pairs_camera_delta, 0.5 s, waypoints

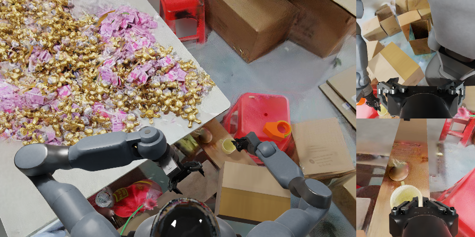R 299 122 1599, -36 -10 93, 76 -60 24, 10. L 58 251 1095, 48 59 65, -78 63 1, 103. Camera 1595, -2 -38 -92

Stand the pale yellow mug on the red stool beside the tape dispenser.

R: position x=+33 y=-17 z=-69 rotation rx=-0.2 ry=+1.4 rz=+3.9 grip=-10 | L: position x=+0 y=+0 z=+0
